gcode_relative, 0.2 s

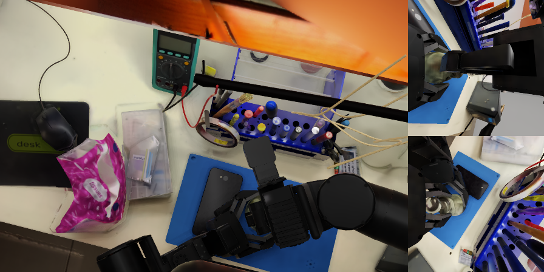R 216 -59 76, 0 0 -100, 53 -85 0, 44. L 219 -65 28, 62 -72 -31, -76 -66 0, 77. Camera 183 57 1051, 15 4 -99, 25 -97 0

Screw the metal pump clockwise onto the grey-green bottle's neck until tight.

T1 G91 G1 X-0.8 Y-0.7 Z-0.1 A0.0 B0.1 C-20.0 S0.0
T2 G91 G1 X0.0 Y0.0 Z0.0 A0.0 B0.0 C0.0 S36.5
